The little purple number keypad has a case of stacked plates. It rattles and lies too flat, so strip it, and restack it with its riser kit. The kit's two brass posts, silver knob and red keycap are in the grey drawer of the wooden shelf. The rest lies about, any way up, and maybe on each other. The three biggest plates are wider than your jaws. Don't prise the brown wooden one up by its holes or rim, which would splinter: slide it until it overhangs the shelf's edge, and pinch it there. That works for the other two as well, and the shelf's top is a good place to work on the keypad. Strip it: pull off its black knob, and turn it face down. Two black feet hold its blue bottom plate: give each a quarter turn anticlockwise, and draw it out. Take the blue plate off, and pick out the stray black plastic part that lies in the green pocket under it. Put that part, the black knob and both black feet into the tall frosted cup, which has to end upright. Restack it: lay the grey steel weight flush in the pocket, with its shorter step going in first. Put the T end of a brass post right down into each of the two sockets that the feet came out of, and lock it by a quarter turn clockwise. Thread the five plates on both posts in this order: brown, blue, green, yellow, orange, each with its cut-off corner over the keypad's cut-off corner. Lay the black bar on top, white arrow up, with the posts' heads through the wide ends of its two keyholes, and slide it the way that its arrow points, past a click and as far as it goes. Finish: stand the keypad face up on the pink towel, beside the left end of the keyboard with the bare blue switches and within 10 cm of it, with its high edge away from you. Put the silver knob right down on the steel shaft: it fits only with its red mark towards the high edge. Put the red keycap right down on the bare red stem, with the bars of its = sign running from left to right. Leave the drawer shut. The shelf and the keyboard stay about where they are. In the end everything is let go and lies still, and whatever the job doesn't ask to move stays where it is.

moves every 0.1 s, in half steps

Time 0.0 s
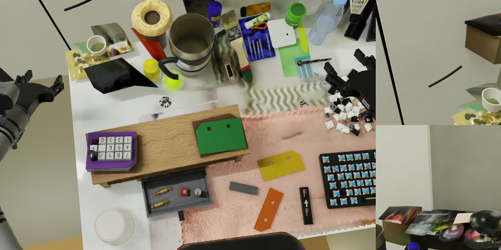C574 R575689337461528588591501541064e585680220 L419719341514559580598502482065e434677230

R491508483493492493466 L509492483494498498500
R479516466485486483466 L519482466486496497500
R467530439474472472477 L535474441475496494500
R457540419467462465494e592462496 L546472422467494493500e481496492
R454546409464456459500e599454514 L551470410461492495500e472490500
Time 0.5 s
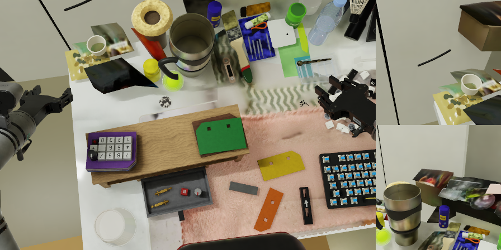C574 R566696323450553569579495561031e596675221 L427712328514572567599491489065e433676230

R454546403464450459500 L546468402460492497500
R456542409467448465500 L548468402460490497500
R457538413469450468500 L552468405460490497500
R467528435476462478500 L554470405460490497500
R474518454483470485500 L554470405462488499500e485466557
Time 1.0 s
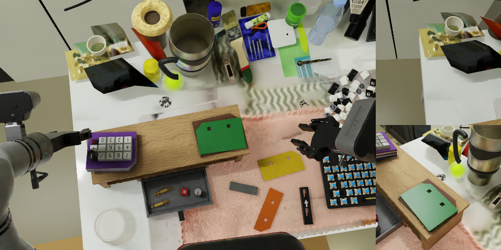C574 R555705303447579532549498587031e611666233 L439706304512591540599485504065e431672239

R488510477489486493500 L556474403462488501500e419430539
R498500494 L552476403460490501500
L544478398458490505500
L546480402460488505500
L547484408462490507500
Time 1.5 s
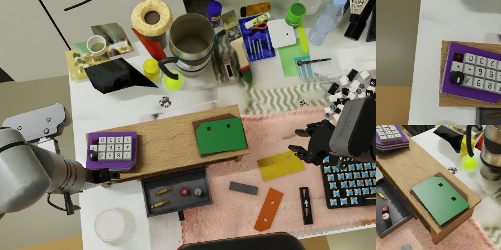C574 R554706300448582525544500590031e612665236 L456700275509600502596491526065e417653251

L549488410464490507500e512456547
L538494431472494504500
L528498452480496502500
L516500475488496503500e503488512
L505500492e495484506
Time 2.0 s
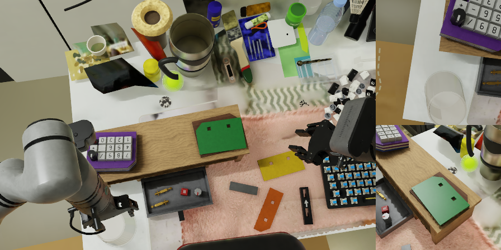C574 R554706300448582525544500590031e612665236 L464699262506598483595500532065e420648258

hold
hold
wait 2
L495518492496504498500
L491536483492506497500
L485558469488506495500e467510463
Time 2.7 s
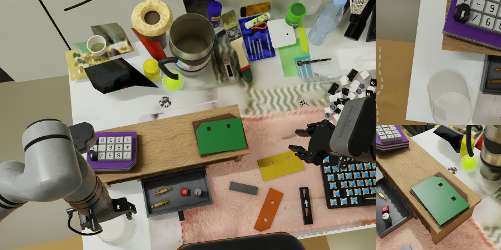C574 R554706300448582525544500590031e612665236 L462704259506598479596500528065e418650255

L483570463484510495500e463508459
L481570469486506497500
L490566475492502499500
L499554482
L503544488e493504487
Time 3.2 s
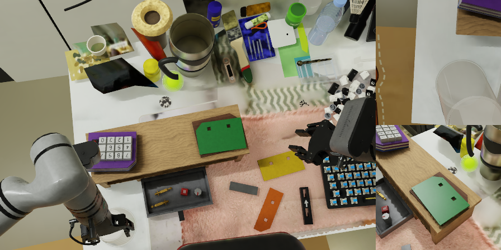C574 R554706300448582525544500590031e612665237 L460720253507595471597500524065e413654247

L504532496e492496495
L498522502
L498512502
L500504498
hold
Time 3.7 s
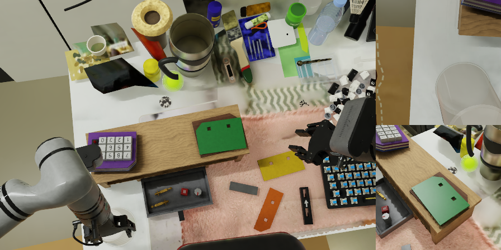C574 R554706300448582525544500590031e612665237 L460724253507596471597500524065e412653246

hold
L500502500498500498487
L500502500498500498487
L502500500500500500491
L502500500500500500491
L500500500500500500491
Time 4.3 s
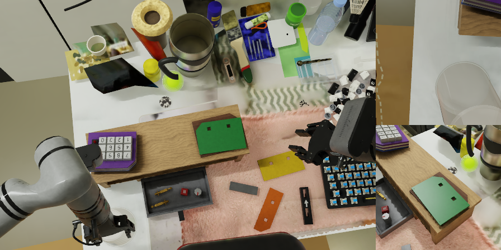C574 R554706300448582525544500590031e611665236 L460724253507595470597500524061e412653247

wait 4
R485500493505492508500 L500488500
R471498488509484515500 L500478500
R452498478516476529500 L500460500
R438494473521468538500 L500448500
R425494466526466546500 L503446508502502494490
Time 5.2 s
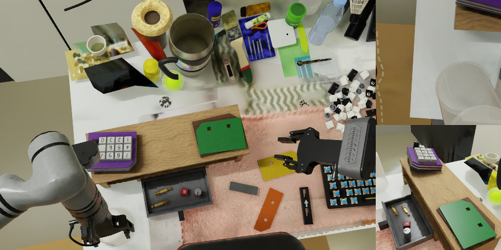C574 R543705295427565521521492597031e607670229 L461716253509595470597499524061e411650248

R415490465532466552500 L507448511501502486490e476460504
R411492461534468553500 L520452524501502466490e464468479
R411490463537470555500 L531454540504504450490
R419488465532476552500 L536454541505500441490
R425486470530482548500 L541450541505498435490
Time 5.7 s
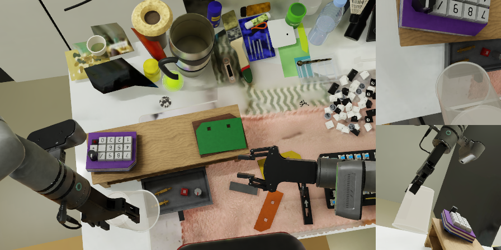C574 R523704286403519512504463593031e593677226 L468703261544585472590459518061e405647242

R442490477523488536500 L542448543507498433490
R456492482516490527500 L544446545511498435490
R477494492509494513500e503498514 L546446544513496435490
R492496499e516494503 L546446544513494435490
R502500504 L541450539513494441490
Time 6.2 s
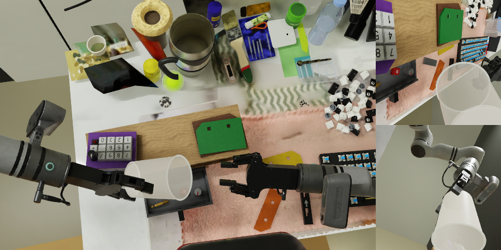C574 R515702283400502507505455589031e590679230 L479689273586549482551414510061e408655236

L539454535514494447490
L530464526511494459490
L522474518506494469490
L511486509503498484490
Re512496497 L504496502
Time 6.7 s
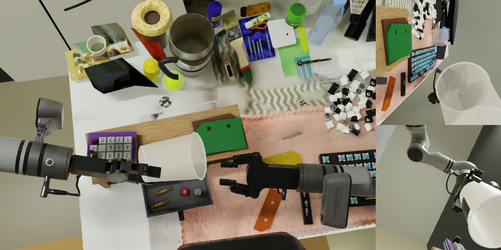C574 R515702283400502507505454589031e590679230 L484683279596525488525403505061e413661236

Re512496497
hold
hold
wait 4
R488490495
R473478490500502500500
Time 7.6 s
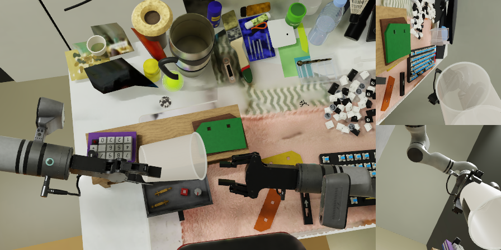C574 R514700282400503507505454589031e591678228 L484682279596524488525403505061e413661237

R456466482500502498500
R446456476
R449464484500502500500e499498466
R455478492e506496479
R468494499
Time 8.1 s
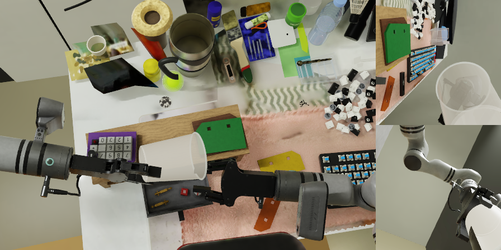C574 R501692278400504508506455589031e589678221 L484682279596524488525403505061e413661237

R472500502
R482502501
R494498500e510496501
Re514496501
hold
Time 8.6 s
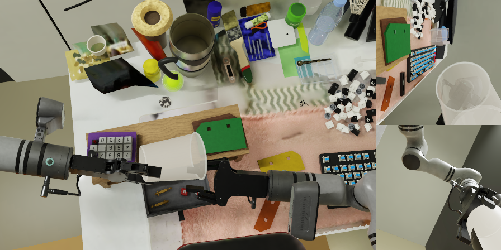C574 R499693278400504509506455589031e589678221 L484682279596524488525403505061e413661237

hold
hold
hold
R498500500500502500469
R498500500500502500469
R500502500500500498481
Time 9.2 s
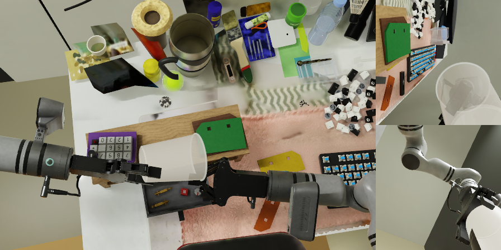C574 R498692278400504509506455589004e589678220 L484682278596524488525403505061e413661237

hold
hold
hold
hold
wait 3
L500500500500498500514
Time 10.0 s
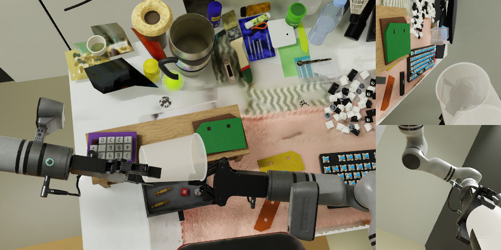C574 R498692278400504509506455589004e589678221 L484682278596524488525403505061e413661237

hold
hold
hold
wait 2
L488496497
L477494494
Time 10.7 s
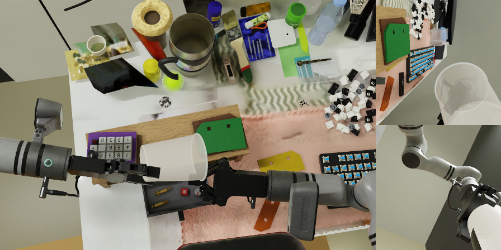C574 R498693278400505509506455589004e590678221 L483682278596524489525403505063e412661236

L461492495
Re520492504 L454490498
R489496515507502493497e525492512 L452496504507504513500
R483496532515504485497 L454504508514510527500
R468492551528506472497 L449516514522518542500
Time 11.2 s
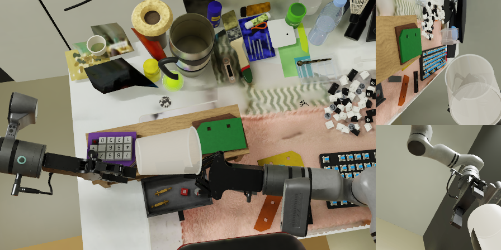C574 R495692283401512512504448586004e593677225 L472682279592537487537407498063e408653239

R459492564535508461497 L445524517526522552500
R454488578546504452497 L444524521529526558500e475420538
R453492584551500442497e509476640 L440524521527530558500e483420540
R455492584555494437497e479464662 L438520525525532558500
R459494582555490435497 L440522523523534558500
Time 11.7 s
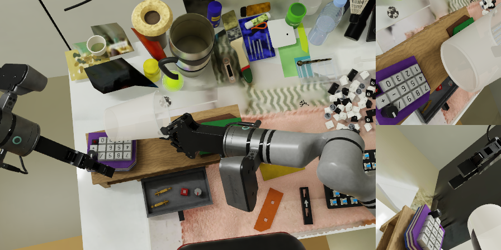C574 R485692303417550525473425561004e591671253 L458688284558579480571439465063e405636249

R462498573549484434497 L440522521521538556500
R461496567545480434497 L440520521517538557500
R469502563539478433497 L446518521512534553500
R475506558532476431497 L453514520510532547500
R480508554526472432497 L465512515507526536500e522464526
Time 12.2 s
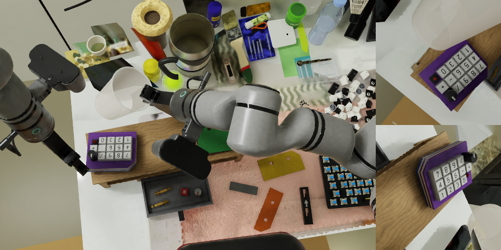C574 R478695320453581535422444526004e565648283 L444694288510598480575480437063e411627259

R484510545522470430497 L475508512504520524500e516468519
R489512535515474439497 L485500509503508512500
R492514521510476447497 L494498504
R499514510505482461497
R500512502502488472497
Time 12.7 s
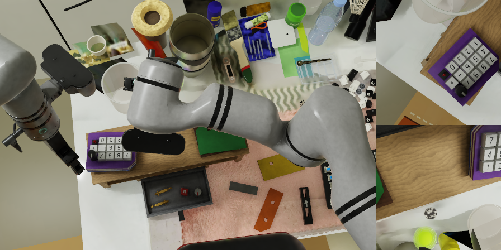C574 R478698328488592538401486503004e539629284 L442695289501598481572486432063e412623261

R500508500501494486497
R496502498 Le500488500
Le500488500
hold
hold
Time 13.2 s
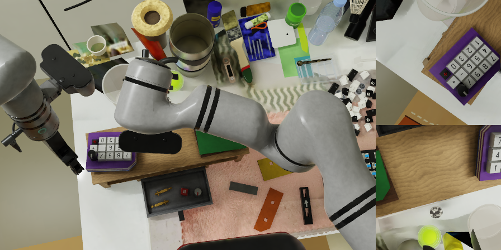C574 R477699328491592538401490501004e535628282 L441695289501598481572487432063e412622261

hold
R500518500
R500534502500500496497
R502550502
R498558502
R500568498
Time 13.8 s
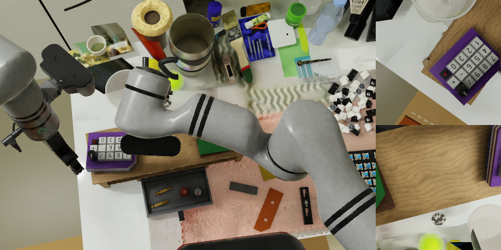C574 R477709329492592538400491501004e533632279 L441695289501598481572487432063e412622261

R502570498
R500568496
R500564498
R500546498e487508487
R500528496e489500491
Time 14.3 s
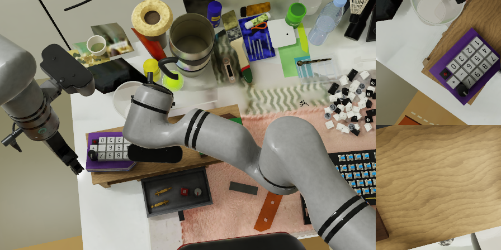C574 R478724328493592538400492501004e531638276 L441695289501598482572487432063e412622261

R496514498
R498512500
R498508498
R498502496
hold
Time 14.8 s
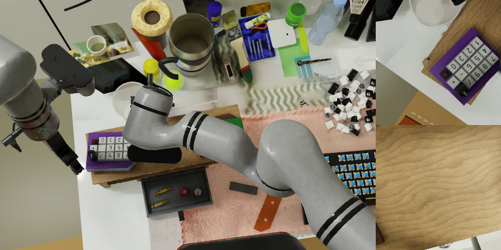C574 R478726329492592538400491501004e530639275 L441695289501598482572487432063e412622261

hold
hold
hold
R500502500500500500515 L500500500500500500465
R500502500500500500515 L500500500500500500465
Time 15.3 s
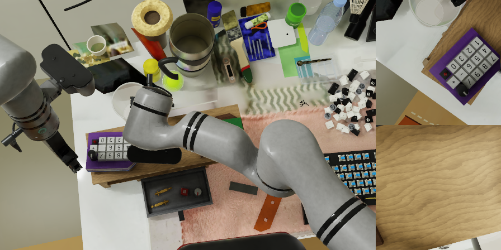C574 R477726328492592538400491501010e530639275 L441695289501598482572487432043e412622261

R500500500500500498512 L500500500500500500476
R500500500 L500500500500500500493
R496498498
hold
hold
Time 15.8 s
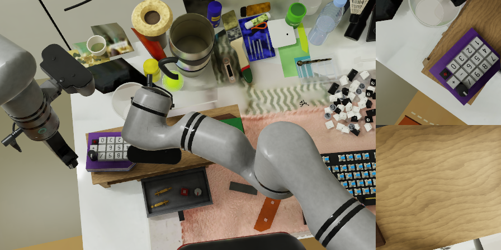C574 R478726328493592538400492501017e530638275 L441695289501598482572487432028e412622261

R500488498
R502476494
R506470496 L509514507
R506468500 L519530514
R506458496 L532552521
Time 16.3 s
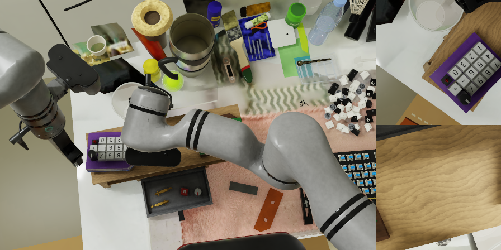C574 R478720326493592537400492501017e535637278 L444699291501598482573487432028e414624263

R505448494 L538564527
R521456484505504518500 L532560519
R536468473511508533500e633514559 L523550512
R567480462514510549500e680540543 L512540501
R575478460519510561500 L506534496
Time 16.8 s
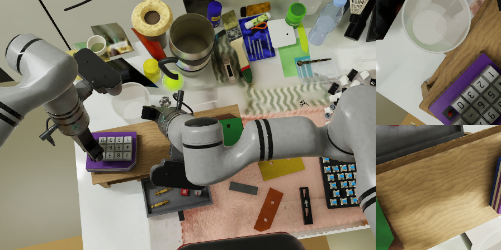C574 R484711317469583546407463504017e561641284 L449711295501598482572487432028e420631266

R581480455518508567500 L500520494
R580480451512508567500 L500506496
R580480451508506570500
R580480449508504570500e657618168
R592476444503508582500e631540186
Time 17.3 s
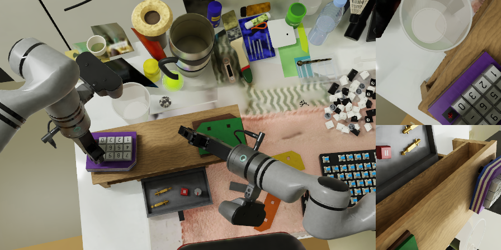C574 R498706304431552550440420500017e605664253 L449713294501598482572487432028e420632266

R607468437503508590500e604472257
R613466438503502586500e576446353
R613462438503500584500e548452430
R600464446504496570500e528470478
R585468455503496556500e510486505
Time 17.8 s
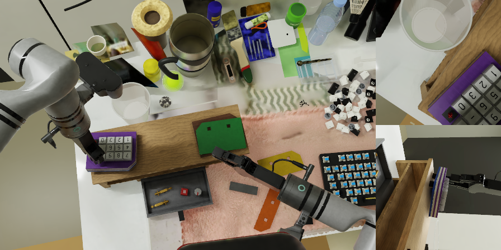C574 R514701292413508548491400501017e617660229 L449713294501598482572487432028e420632266

R552478476503498532500
R514492497503500508500
R498494502
hold
hold
hold
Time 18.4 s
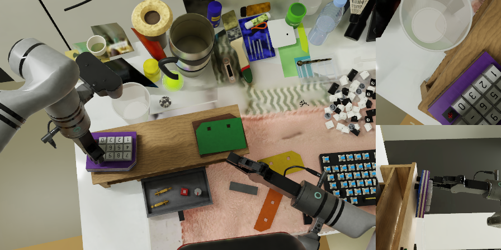C574 R519700290412500548500400500017e618659229 L449713294501598482572487432028e420632266

L500500500500502500471
L500500500500502500471
L500500500500500500483
L500500500500500500485
L500500500500500500485
L500500500500500500485
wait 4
L500494502
L500486502
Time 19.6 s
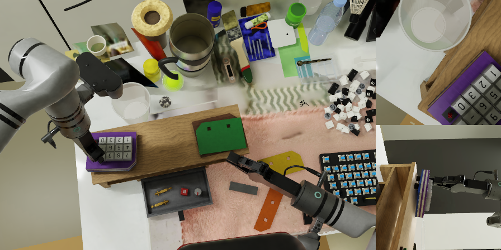C574 R519700290412500548500400500017e618659229 L449712294501598481572487432015e420632266

L500482504
L498480506
L498480506
L498480506
L498488504
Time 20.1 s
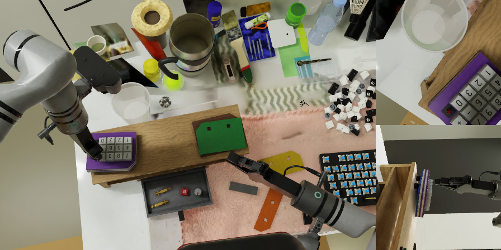C574 R519700290412500548500400500017e618659229 L449708295501598481572487432015e420629266

L500494504
hold
hold
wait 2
L500482500
L500466500
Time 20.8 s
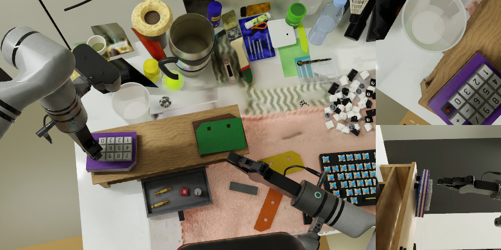C574 R519700290412500548500400500017e618659229 L449706295501598481572486432015e420628267

L511460509508488503490
L524460518514474505490
L539468529520460502490
L549478536526448504490
L558500541530444502490
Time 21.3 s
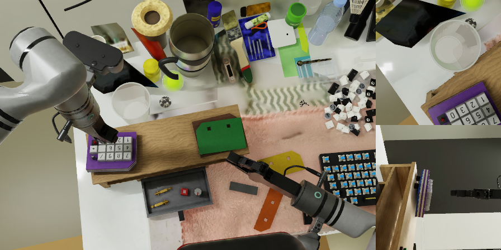C574 R519700290412500548500400500017e618659229 L456698300501600495590497457015e420625267

L562516543534440497490
L545534557524458496490
L528546570512480497490
L515546585506490498490
L511544589e562522525
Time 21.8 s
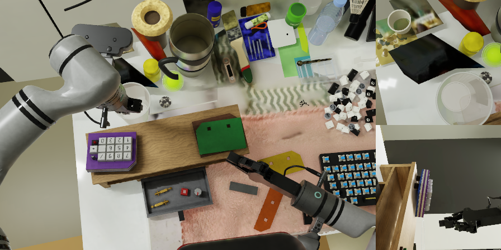C574 R519700290412500548500400500017e618659229 L466706317502599514599500488015e427630270

L505554564
L511568533
L509572515
L505568510
L504558506
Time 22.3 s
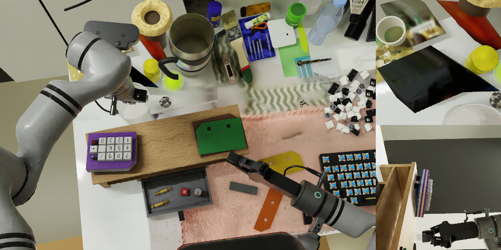C574 R519700290412500548500400500017e618659229 L467723328502599514599500488015e437638272

L502548504
L502526502
L500510498
L500502500
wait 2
L500502500500500500514
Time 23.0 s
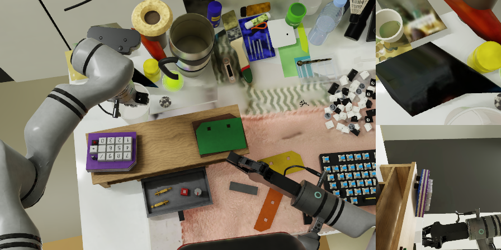C574 R519700290412500548500400500017e618659229 L467728328502599514599500489015e439640272

L500502500500500500514
L500500500500500500512
L500500500
hold
hold
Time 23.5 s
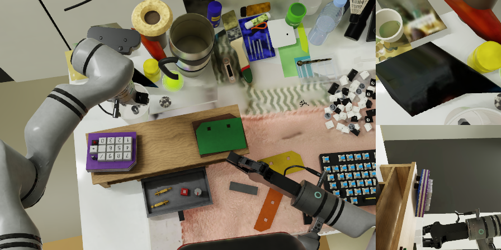C574 R519700290412500548500400500017e618659229 L467728328502599514599500489028e439640272

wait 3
L498484498
L498466496
L496444494
L497432492
L491430489498508502500
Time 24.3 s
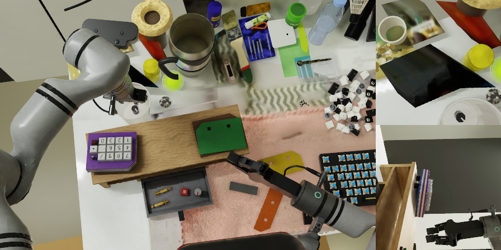C574 R519700290412500548500400500017e618659229 L467716326502599513599500487028e435635272

L485436485496516504500
L474446476492538505500
L465454467488558505500
L455460460486564505500
L452462458486568503500
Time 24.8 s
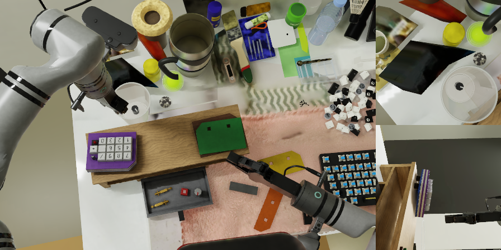C574 R519700290412500548500400500017e618659229 L459704318501600503582501443028e429627271

L452470456484570501500
L450476456484570499500
L452484456484568497500
L450490454484566495500
L456498457486558495500
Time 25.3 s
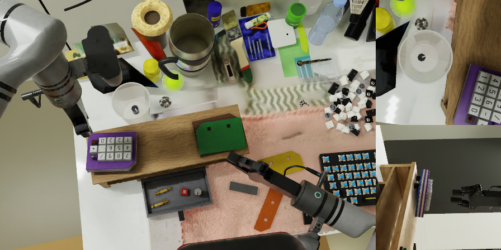C574 R519700290412500548500400500017e618659229 L447700306501599488528489405028e424623269

L463502465488550495500e487510491
L474506474490538495500e494512495
L480508480492526495500
L491506489496512496500
L496502494
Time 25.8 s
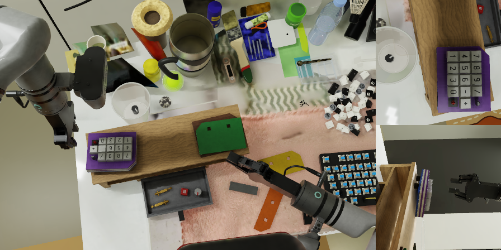C574 R519700290412500548500400500017e618659229 L442701301501598482501482402028e422625268

hold
hold
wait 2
L512510497500500500536
L524520496500500500536
L540536493500500500524
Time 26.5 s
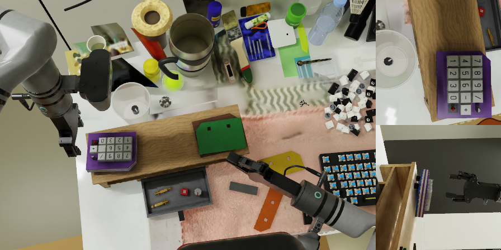C574 R519700290412500548500400500017e618659229 L445703301501598482502482402060e423627268

L550548492500500502506
L553550490
L551548492
L532540493
L513534493
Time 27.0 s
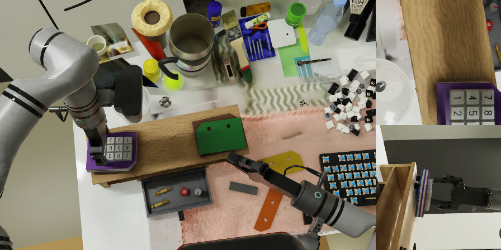C574 R519700290412500548500400500017e618659229 L455714299500598482502482402062e427633269

L502522496
L502514496
L502512498
L502512498
L502508500
